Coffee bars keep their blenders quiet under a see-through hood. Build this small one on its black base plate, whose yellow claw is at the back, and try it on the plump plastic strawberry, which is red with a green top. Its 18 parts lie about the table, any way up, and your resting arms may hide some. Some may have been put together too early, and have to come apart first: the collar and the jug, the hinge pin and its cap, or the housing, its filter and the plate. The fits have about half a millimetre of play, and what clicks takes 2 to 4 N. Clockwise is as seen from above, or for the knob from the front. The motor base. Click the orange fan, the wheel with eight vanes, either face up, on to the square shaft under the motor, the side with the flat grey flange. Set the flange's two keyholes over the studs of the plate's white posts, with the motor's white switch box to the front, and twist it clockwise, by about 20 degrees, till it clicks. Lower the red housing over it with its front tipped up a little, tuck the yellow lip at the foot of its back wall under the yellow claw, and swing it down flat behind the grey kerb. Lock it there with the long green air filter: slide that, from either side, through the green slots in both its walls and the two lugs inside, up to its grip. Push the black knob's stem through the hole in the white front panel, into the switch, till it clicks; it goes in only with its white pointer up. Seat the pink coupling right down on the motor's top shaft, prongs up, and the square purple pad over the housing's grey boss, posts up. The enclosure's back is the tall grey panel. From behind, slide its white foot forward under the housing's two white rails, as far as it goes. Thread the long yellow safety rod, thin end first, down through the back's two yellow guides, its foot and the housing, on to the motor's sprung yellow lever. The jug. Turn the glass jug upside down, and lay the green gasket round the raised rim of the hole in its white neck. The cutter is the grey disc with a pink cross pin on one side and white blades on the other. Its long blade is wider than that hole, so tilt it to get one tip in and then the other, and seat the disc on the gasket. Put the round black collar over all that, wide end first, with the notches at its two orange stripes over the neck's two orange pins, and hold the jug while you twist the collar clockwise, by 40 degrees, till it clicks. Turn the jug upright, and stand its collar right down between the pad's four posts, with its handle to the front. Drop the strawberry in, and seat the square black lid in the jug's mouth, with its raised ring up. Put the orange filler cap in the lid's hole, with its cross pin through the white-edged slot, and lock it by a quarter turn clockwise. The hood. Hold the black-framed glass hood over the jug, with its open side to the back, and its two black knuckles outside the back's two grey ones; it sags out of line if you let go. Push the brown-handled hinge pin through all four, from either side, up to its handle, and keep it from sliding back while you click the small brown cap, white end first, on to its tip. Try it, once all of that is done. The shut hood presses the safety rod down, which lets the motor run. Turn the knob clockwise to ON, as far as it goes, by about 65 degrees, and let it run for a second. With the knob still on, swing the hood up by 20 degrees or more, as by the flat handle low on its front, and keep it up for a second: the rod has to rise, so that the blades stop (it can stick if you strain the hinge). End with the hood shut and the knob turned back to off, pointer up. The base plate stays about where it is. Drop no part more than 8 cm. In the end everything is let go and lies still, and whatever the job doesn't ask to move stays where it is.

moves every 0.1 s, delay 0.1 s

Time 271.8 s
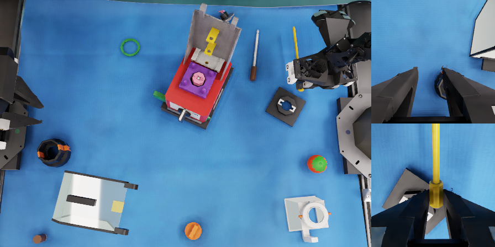C577 R571688313478598503598522501011 L438642286548588500503499400023

R466483484500510521490
R469481485499511520490
R471480486498512520490
R474479487497512520490
R477478488496513519490
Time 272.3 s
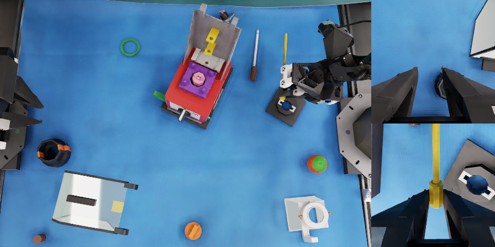C577 R557680306451587507585550485011 L438642286548588500503499400023

R481478489495513518490
R483478489495513518490
R486478491494513517490
R489479492493514517490
R492480496493515516490
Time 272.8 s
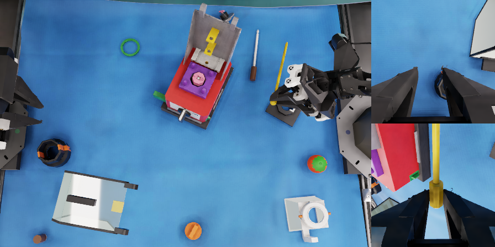C577 R550671301431571513564569465011 L438642286548588500503499400023

R493479498492515515490
R493479502493515514490
R492477506493516514490
R488473510494516514490
R485470513495517514490
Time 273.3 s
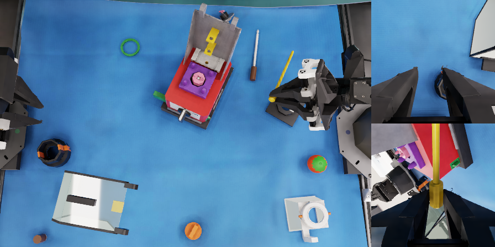C577 R547661301420556523536574444011 L438642286548588500503499400023

R480462517497517514490
R475454519499517516490
R475453519499516516490
R476453517499516516490
R483467511500510511490
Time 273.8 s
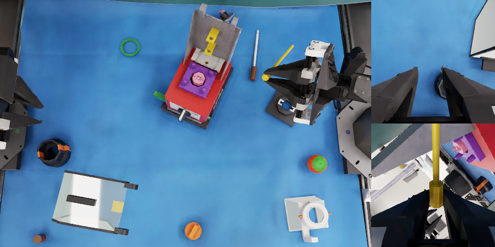C577 R540646308418540541503575434011 L438642286548588500503499400023

R490481505501504505490
R494490503
R494491502
R494491502
R494492502
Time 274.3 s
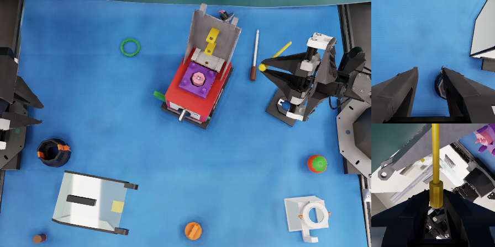C577 R538642310418535546494574433011 L438642286548588500503499400023

R496495501
R498496501
R499497501
hold
hold
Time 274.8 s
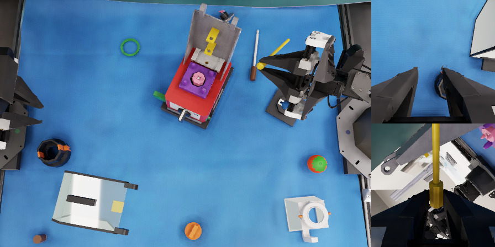C577 R536640310418534546494575434011 L438642286548588500503499400023

hold
R496486505498506506490
R491472510496512512490
R489465510495514515490
R490464507495514516490
R493464506495514516490
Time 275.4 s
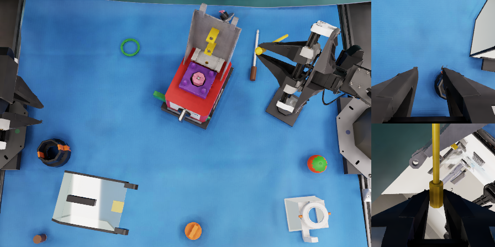C577 R534630314421525556475570433011 L438642286548588500503499400023

R494465504494514516490
R496466503494514517490
R498467502494513517490
R501468501494513517490
R502469499493513517490
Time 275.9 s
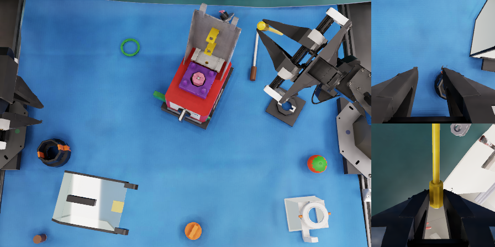C577 R532615317431512572444555438011 L438642286548588500503499400023

R504471497493513517490
R505472496493513517490
R507474495493512517490
R509476494493512517490
R510478493493512517490
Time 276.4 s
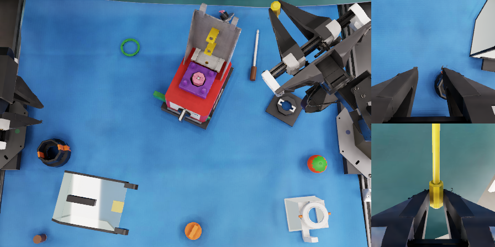C577 R535603317446504584421532448011 L438642286548588500503499400023

R510479492493513517490
R504481492493513517490
R498483494493513518490
R484492502495508513490
R472500509497504508490
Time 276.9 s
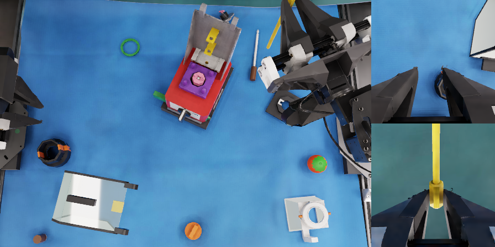C577 R536595315464501593407506464011 L438642286548588500503499400023

R466503516498502505490
R468505520499502504490
R473504519500500503490
R479503516
R484501513
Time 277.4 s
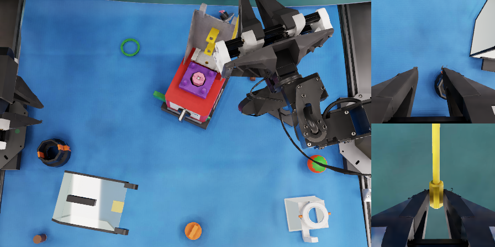C577 R523598322467502594406501467011 L438642286548588500503499400023

R488500509
R491499508
R493498507
R494497507
R495496506
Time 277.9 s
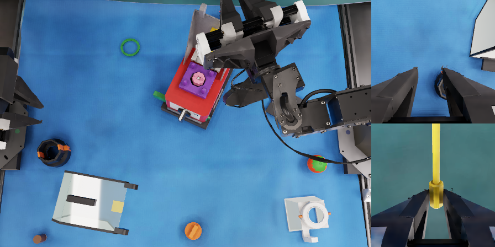C577 R517601326467502594406502467011 L438642286548588500503499400023

R495497506
R496496506
R497496505
R499495503
R501494502
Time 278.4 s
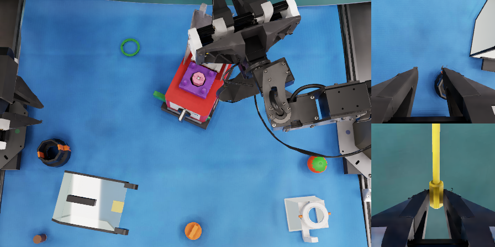C577 R515602328467502594406502467011 L438642286548588500503499400023

R501493501
R502493501
R502494501
R502494501
R503495501
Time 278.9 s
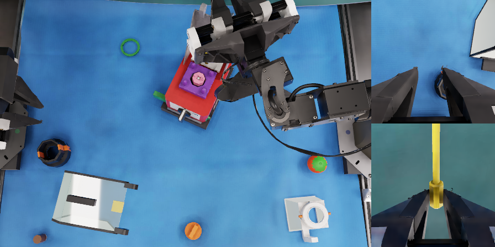C577 R515602328466502594406501466011 L438642286548588500503499400023

R502496501
R502497500
R501498500
hold
hold
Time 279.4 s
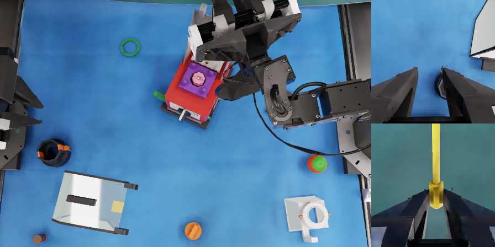C577 R515601328466502594406500466011 L438642286548588500503499400023

hold
R501503500499501499490
R501506500
R501508499
R500509499
R500508499
R500508499
R500508499
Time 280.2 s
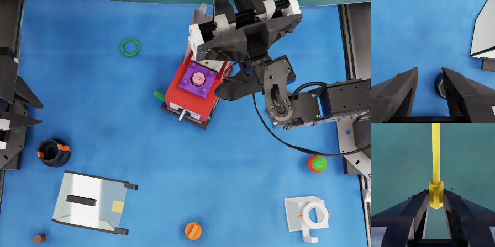C577 R515601328467502594406498467011 L438642286548588500503499400023

R500508499
R500508499
R499507499
R499506498
R499504498
R499503499
